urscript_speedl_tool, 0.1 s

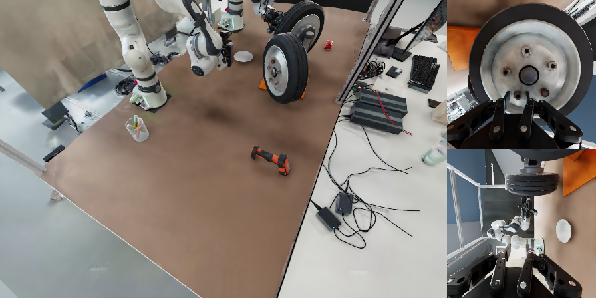R 23 602 1179, 47 0 88, 0 100 0, 40. L 383 635 1359, 44 0 -90, 79 -49 38, 42. Camera 863, -2 83 56, 100 2 0

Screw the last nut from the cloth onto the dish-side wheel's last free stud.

speedl(in_tool([0.000, 0.000, 0.000, 0.00, 0.00, 0.00]), a=5) # right
rq_move(138) # right
speedl(in_tool([0.000, 0.000, 0.000, 0.00, 0.00, 0.00]), a=5) # left
rq_move(133) # left
